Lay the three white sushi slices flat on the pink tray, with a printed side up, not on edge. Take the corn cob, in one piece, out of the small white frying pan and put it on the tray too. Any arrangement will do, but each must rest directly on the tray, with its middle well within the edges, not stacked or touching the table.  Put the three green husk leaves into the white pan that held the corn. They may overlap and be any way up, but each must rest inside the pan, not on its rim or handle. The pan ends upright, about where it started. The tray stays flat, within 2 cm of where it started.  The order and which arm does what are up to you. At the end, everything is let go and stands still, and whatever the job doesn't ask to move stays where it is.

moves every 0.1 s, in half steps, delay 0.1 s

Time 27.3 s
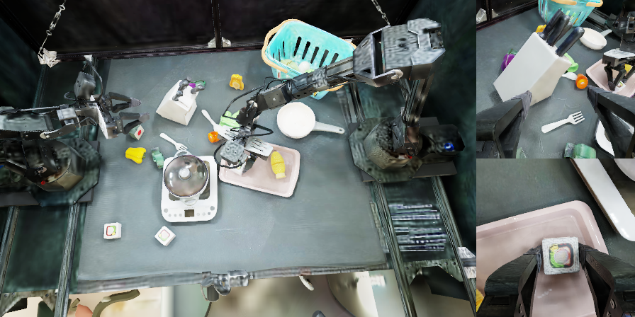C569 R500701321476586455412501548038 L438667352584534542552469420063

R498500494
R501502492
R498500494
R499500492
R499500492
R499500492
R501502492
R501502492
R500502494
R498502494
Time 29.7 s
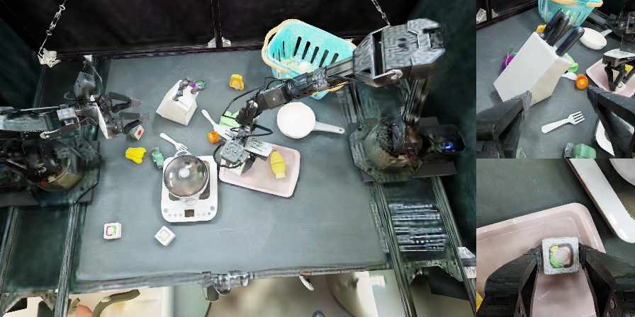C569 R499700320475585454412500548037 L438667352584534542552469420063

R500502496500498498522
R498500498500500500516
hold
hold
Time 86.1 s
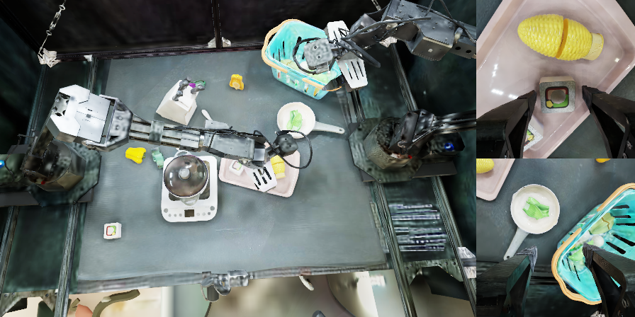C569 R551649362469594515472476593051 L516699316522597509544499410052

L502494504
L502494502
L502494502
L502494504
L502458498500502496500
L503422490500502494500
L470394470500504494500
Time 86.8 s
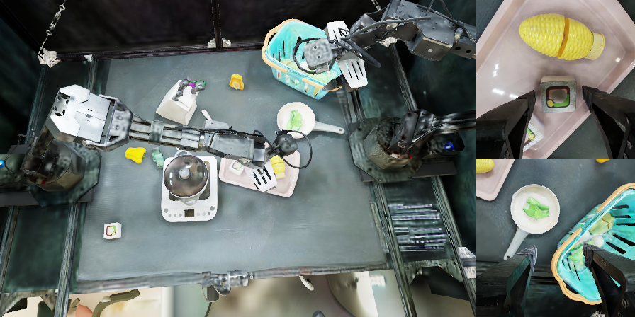C569 R551649362469594515472476593051 L516696316521597510544500410052

L440378449503508492500
L404390426504510494500
L386408415504510496500
L377422410502510496500
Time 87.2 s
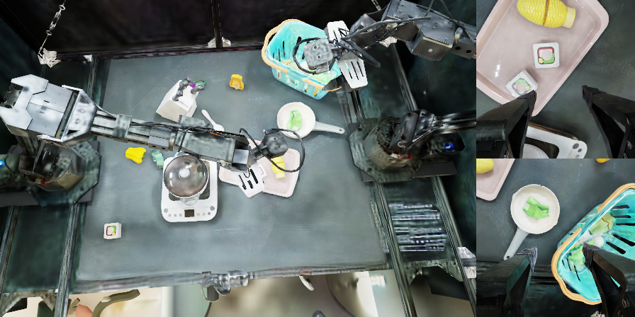C569 R551649362469594515472476593051 L503678305525596510540499408052

L373430412502510496500
L364446419504510496500
L357458426504512496500
L347486437504512496500
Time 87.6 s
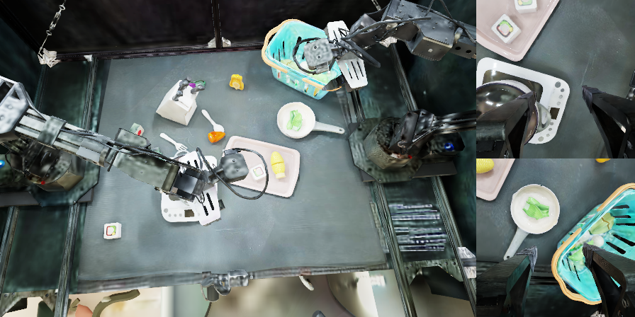C569 R551649362469594515472476593051 L484667291529595510536499407052

L342506447504512496500
L340538465504514496500
L341560477504514496500
L344578489504514496500
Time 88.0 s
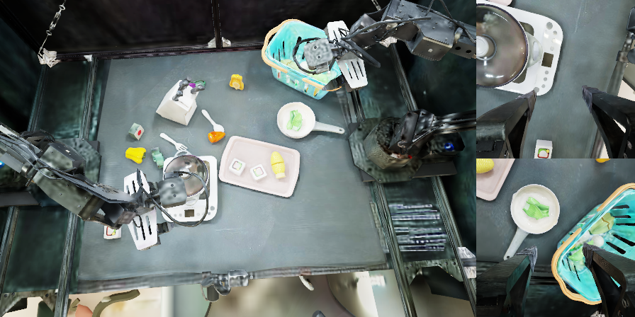C569 R551649362469594515472476593051 L453669280534594508529498404052

L348588498504512496500
L352590498506514496500
L356588494506516496500
L384572495508524499500
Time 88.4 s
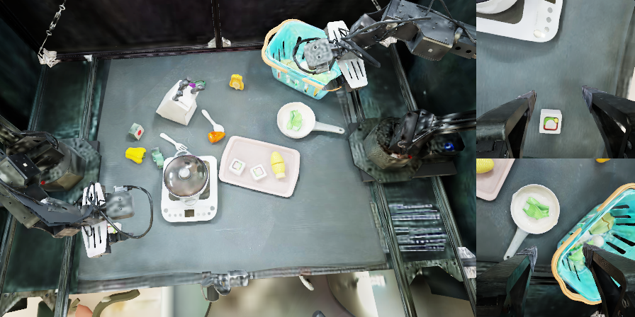C569 R551649362469594515472476593051 L427682277538592505523495403052

L410558495508530501500
L454536504508518501500
L481520513508508501500
L495514518508500501500
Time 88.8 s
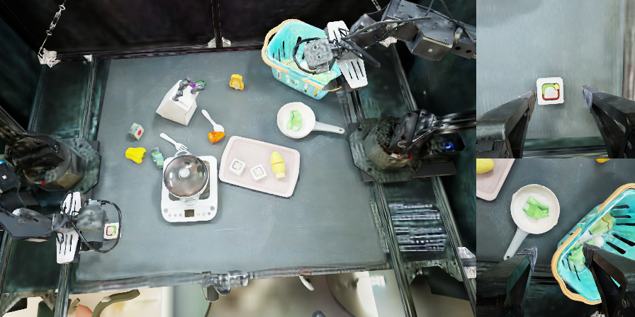C569 R551649362469594515472476593051 L417687274540592500511495401052

L497514518508500503500
L496516520510500503500
L494516520510498503500
L494516520510498503500
L495516518510500503500
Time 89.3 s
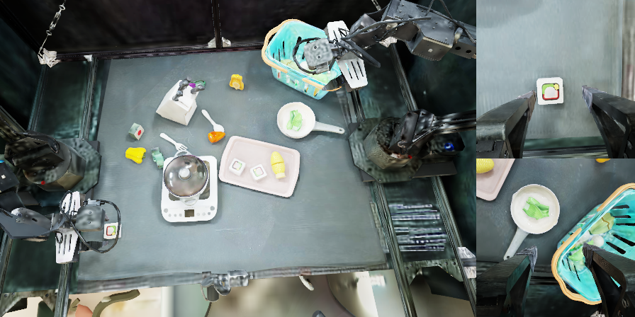C569 R551649362469594515472476593051 L417686274540592500511495401052

L495516518508500503500
L495516516508500503500
L495516518510500503500
L497516516508500503500
L497516516508500503500
L497516516508500503500
L497516516508500503500
L497516516508500503500
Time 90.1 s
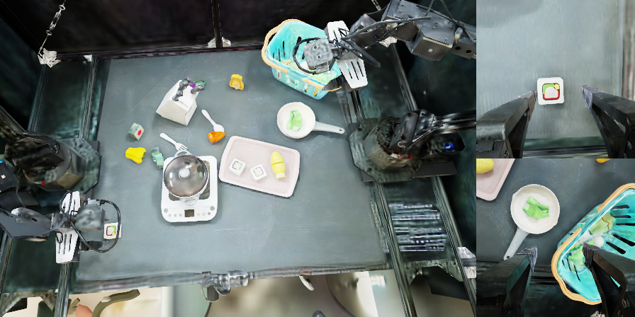C569 R551649362469594515472476593051 L417687274540592500511495401052

L497516516508500503500
L497516518510500503500
L497516518510500503500
L497514516508500503500
L497514516508500503500
L497514514508500503500
L497514514508500503500
L497514514508500503500
L497512514508500503500
L497512514508500503500
L497510512
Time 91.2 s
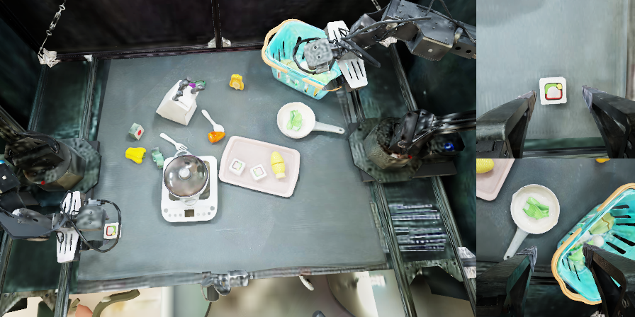C569 R551649362469594515472476593051 L417687275540592501511497401052

L497508510
L497508510
L495526514506500502500
L492546519508500503500
L493554517508500503500
L493552515506500502500
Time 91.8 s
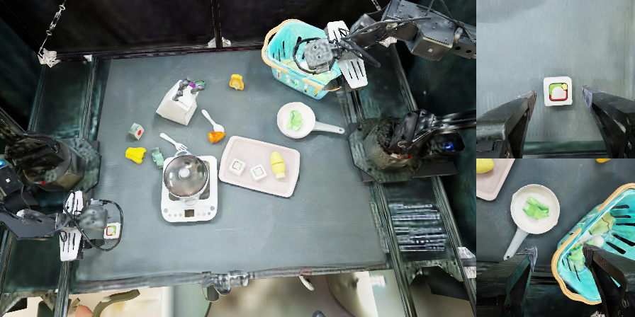C569 R551649362469594515472476593051 L416692277539592503511499401052

L493550511
L495548510
L495534510
L495520510
